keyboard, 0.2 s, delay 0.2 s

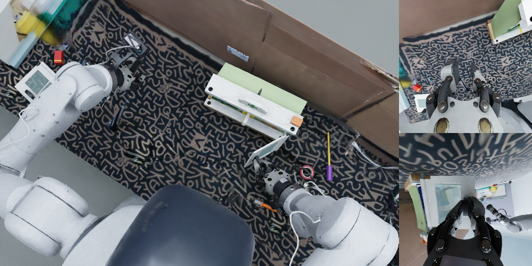R 178 1171 103, -48 62 63, -86 -18 -48, 11. L -168 1054 357, 45 79 42, 68 0 -74, 21. Camera 1272, 0 99 17, 100 0 0

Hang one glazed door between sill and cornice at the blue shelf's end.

R> d4 f4 w2 i2 q1 x11
